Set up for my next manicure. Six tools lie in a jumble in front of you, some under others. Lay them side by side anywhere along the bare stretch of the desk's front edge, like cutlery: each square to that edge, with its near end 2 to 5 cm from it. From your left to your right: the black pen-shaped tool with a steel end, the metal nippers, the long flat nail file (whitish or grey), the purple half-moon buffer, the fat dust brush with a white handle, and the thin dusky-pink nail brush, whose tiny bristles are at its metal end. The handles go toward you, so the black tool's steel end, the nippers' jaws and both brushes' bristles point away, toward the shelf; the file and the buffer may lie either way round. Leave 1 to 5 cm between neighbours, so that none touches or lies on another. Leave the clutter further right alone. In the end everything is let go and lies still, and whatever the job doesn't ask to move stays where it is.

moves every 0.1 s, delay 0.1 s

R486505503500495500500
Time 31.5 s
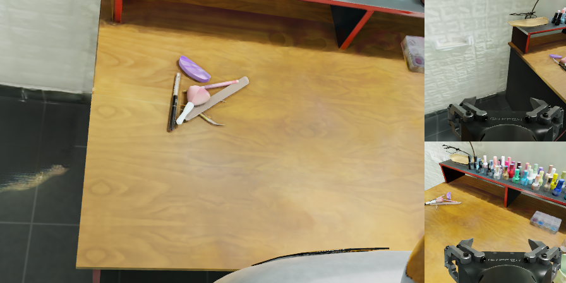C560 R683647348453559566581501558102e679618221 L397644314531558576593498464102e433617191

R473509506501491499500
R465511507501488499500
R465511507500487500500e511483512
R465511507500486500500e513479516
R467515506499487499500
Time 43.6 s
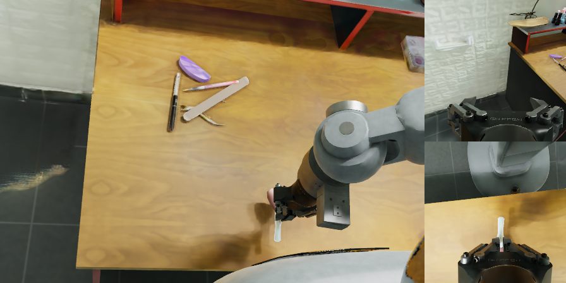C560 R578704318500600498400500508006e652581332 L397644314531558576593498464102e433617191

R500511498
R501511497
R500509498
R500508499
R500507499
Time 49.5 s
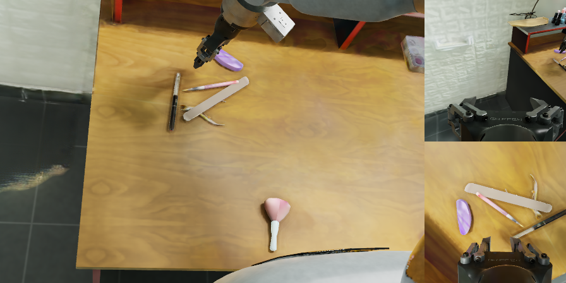C560 R540701403483598511442499418036e606574345 L397644314531558576593498464102e433617191

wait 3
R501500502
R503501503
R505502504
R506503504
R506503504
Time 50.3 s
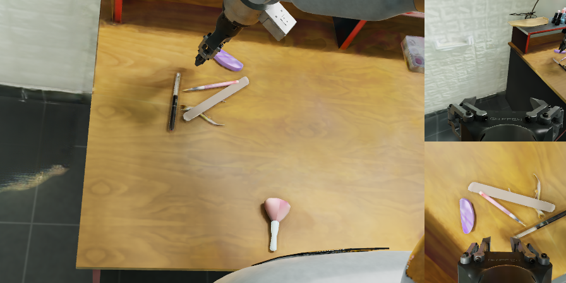C560 R541701405483598512443500418036e606574345 L397644314531558576593498464102e433617191

R506504503
R506504503
R507504503
R506503503500499500500
R506503503e498499500
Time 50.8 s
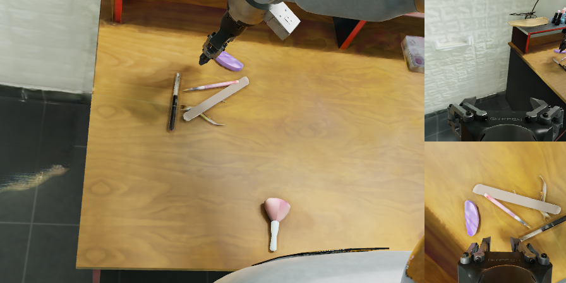C560 R543702406483598512443500418036e606575345 L397644314531558576593498464102e433617191

R505503503e497499500
R505502503
R504501504
R505502504
R505503504
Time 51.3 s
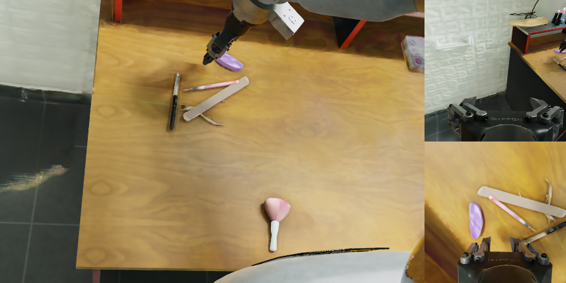C560 R545703408483598512444500417036e606575345 L397644314531558576593498464102e433617191

R506504503
R507504503499499500500
R507503503
R506503504
R506504503
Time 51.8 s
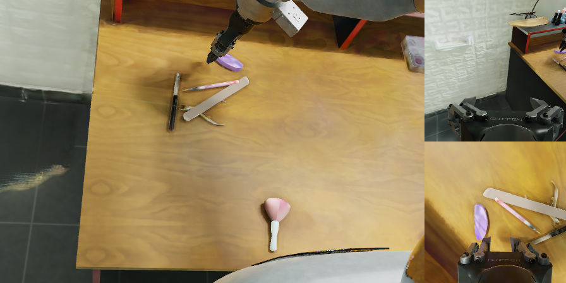C560 R548703410482598511445499417036e606576346 L397644314531558576593498464102e433617191

R506504503
R506503503
R506503503
R506504503
R506504503
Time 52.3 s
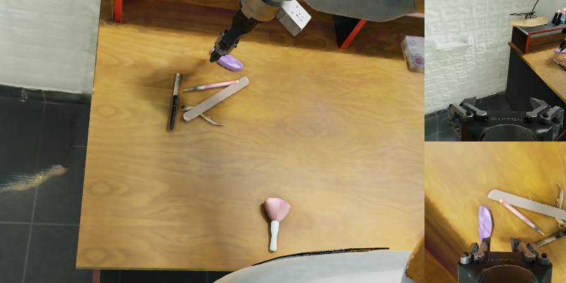C560 R550704411482598511445499417036e607576346 L397644314531558576593498464102e433617191

R506504503500499500500
R507504503
R507504503
R506504503
R506503503
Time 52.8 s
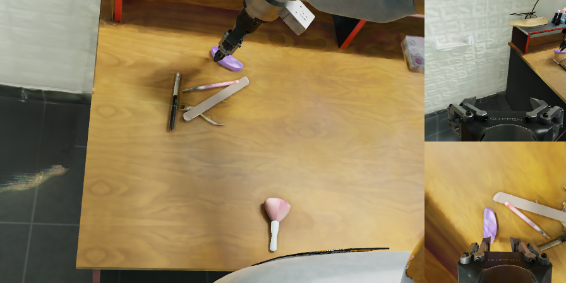C560 R552705413482598511446500416036e607577346 L397644314531558576593498464102e433617191

R507504503
R507504503
R505503502
R504504502
R504506502
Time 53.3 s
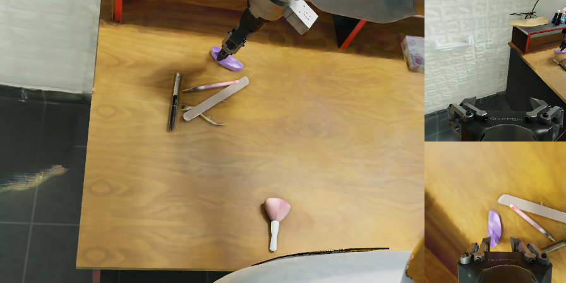C560 R554706415482598511446500416036e607579346 L397644314531558576593498464102e433617191

R504508502500499500500
R503508502
R503507502
R502507501
R502507501
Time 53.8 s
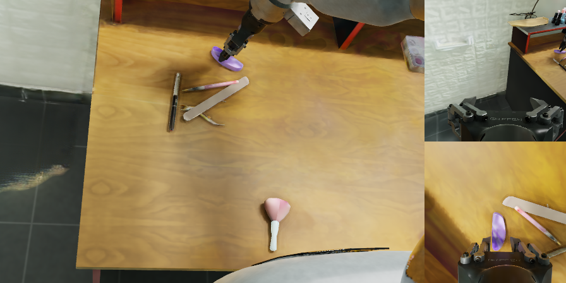C560 R555709416482598511446500416036e607581346 L397644314531558576593498464102e433617191

R502507501
R502507501
R501506501
R500505500
R500504499
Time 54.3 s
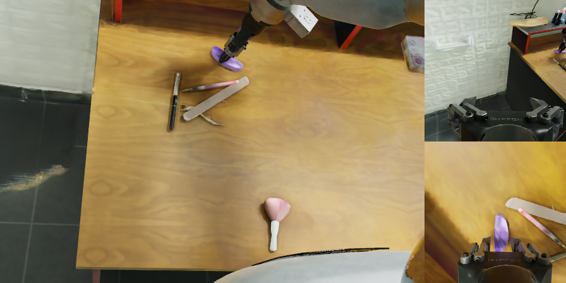C560 R556711417482598511446500416036e607583347 L397644314531558576593498464102e433617191

R500504499
R500505499
R500505499
R500505499
R500505500
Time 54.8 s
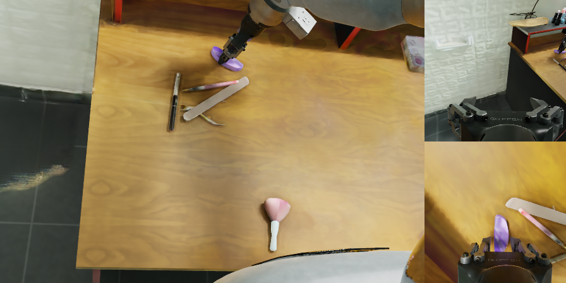C560 R556712417482598511446500416036e606584347 L397644314531558576593498464102e433617191

R499505500
R499505499e503507501
R500500500
R500500500500500500500
hold
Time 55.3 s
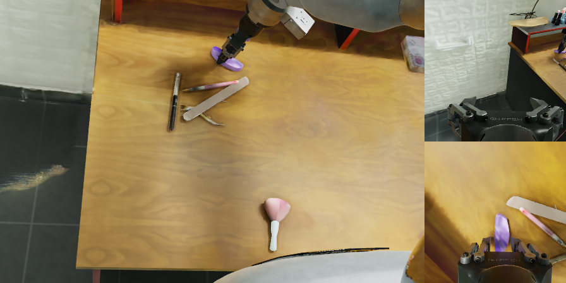C560 R555713417482598511447500415037e607585347 L397644314531558576593498464102e433617191

hold
R500499499
R500498498
R500498499499501500475
R501499500499501500475
R500500501500500501482
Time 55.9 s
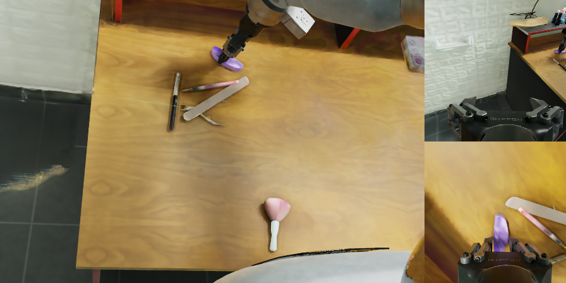C560 R556712417483598511447500415025e607585347 L397644314531558576593498464102e433617191

R499501499500500501492
R500501499500500500492
R500501500500500500492
R500493500
R500485499
